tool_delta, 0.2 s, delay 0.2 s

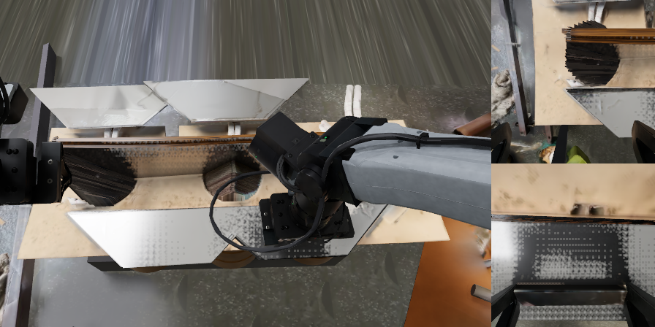R 108 541 170, 0 100 -1, 99 0 10, 83. L -261 398 189, -3 93 36, 100 1 6, 98. Camera 563, 4 88 48, 100 -4 0

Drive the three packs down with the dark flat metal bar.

R498505469499499515458 L500500500500500500501
